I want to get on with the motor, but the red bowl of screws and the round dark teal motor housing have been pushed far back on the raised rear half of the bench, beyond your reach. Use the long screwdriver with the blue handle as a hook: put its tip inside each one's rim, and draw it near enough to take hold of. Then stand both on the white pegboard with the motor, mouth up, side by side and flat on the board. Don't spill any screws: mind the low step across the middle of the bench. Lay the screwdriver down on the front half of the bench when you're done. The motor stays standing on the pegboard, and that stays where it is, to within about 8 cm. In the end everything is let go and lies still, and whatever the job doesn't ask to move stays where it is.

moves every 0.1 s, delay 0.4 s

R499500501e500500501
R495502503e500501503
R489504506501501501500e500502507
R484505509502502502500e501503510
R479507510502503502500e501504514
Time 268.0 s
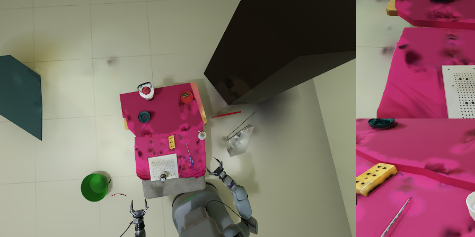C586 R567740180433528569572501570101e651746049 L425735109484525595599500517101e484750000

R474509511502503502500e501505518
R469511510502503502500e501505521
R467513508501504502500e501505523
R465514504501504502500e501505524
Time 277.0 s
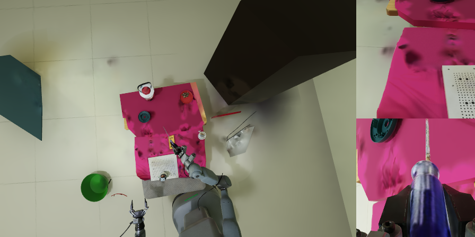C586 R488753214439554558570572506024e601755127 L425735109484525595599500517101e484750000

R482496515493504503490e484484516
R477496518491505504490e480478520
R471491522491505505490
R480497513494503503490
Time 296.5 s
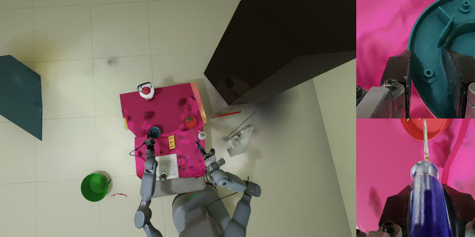C586 R543740215463570561539571442024e644725131 L435775234481558579597500524023e442715085

R497520479512490488490 L509503469500505499490
R496521479512490488490 L504502468500504499490
R498522479512490487490 L503503468500503500490
R497522478511490488490 L505503469500503500490
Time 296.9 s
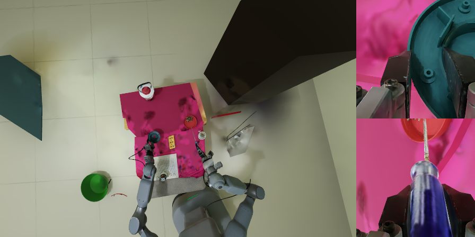C586 R543746210466564569557573461024e650723127 L437774222485558580598500519023e432716073

R497521478511490488490 L506504469499504499490
R497521479511491488490 L504504468499504499490
R497522479511491488490 L504503468500504500490
R498522479511490488490 L505504468500504500490
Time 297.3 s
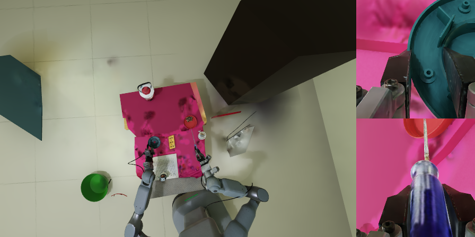C586 R542752204467557575571568480024e654720124 L437774211487558581599500516023e425716063

R498522478511490487490 L505504468500504500490
R499522479512491487490 L503503468500503500490
R498523479511491488490 L503504467499503500490
R498524479510491488490 L505504468499504499490
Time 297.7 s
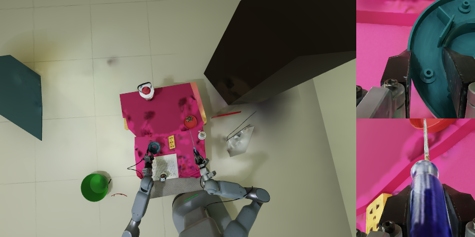C586 R541758197465548581582557502024e656720122 L437775199491558581599499512023e420715052

R498523480511491488490 L504503468500504499490
R499523480511491488490 L503503468500503500490
R499524480511491487490 L503504467499503500490
R499523481511491487490 L505503468500504500490
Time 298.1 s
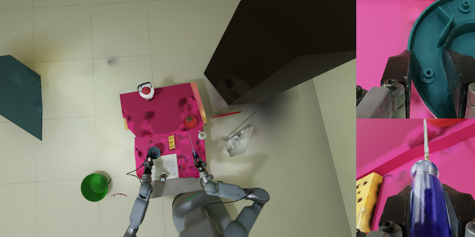C586 R540765190462538584589539522024e658720119 L437775187494558581600499508023e417713040

R500525482510492488490 L503504468500504500490
R500526483510492489490 L504507468499503500490
R501530487507494492490 L503512472499502500490
R501531492504497495490 L504515476
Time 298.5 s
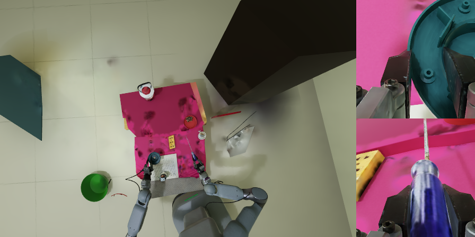C586 R539771183457529585590518540024e658722117 L437776175497558581600499504023e414710029

R501521496502499497490 L503513484499502499490e502504486
R501516498 L503513489e502506491
R501514499 L500513492
R501515499 L499515491
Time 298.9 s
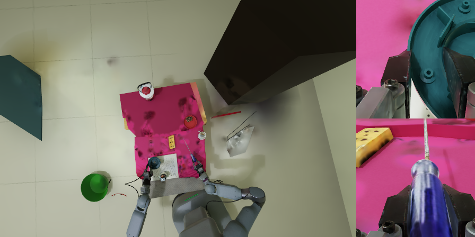C586 R539780177452524584587501549024e658725116 L437778164499558581600500501023e414708019

R501513499 L499513492
R501508499 L500508495
R500506498 L499508496
R499507498 L499508497
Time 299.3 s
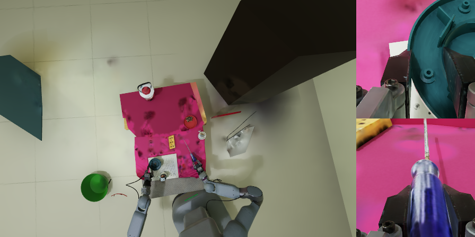C586 R539786177452524584587498550024e656728115 L438783160501558581600499499023e414709016

R499508498 L500511496
R500508499 L501509497
R500507499 L502508497
R500506498 L501507498
